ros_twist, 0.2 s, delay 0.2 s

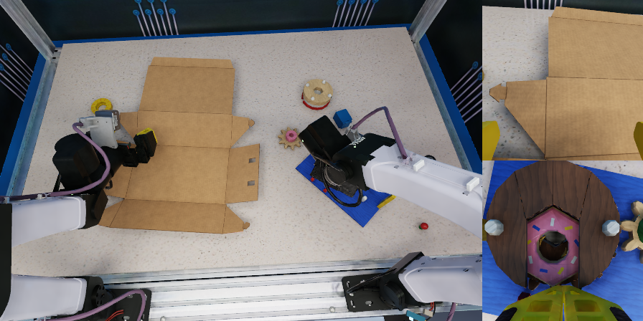R 257 -223 40, 33 -23 -92, -59 -81 0, 0. L 378 262 82, 90 -23 -37, -19 -97 14, 93. Camera -1 6 696, 42 -1 -91, -5 -100 -1

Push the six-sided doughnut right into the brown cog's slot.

right_twist: {linear: {x: 0.020, y: -0.018, z: 0.003}, angular: {x: 0.00, y: 0.00, z: 0.00}}
right_gripper: {position: 0.000}
left_twist: {linear: {x: 0.000, y: 0.000, z: 0.000}, angular: {x: 0.00, y: 0.00, z: 0.00}}
left_gripper: {position: 0.093}
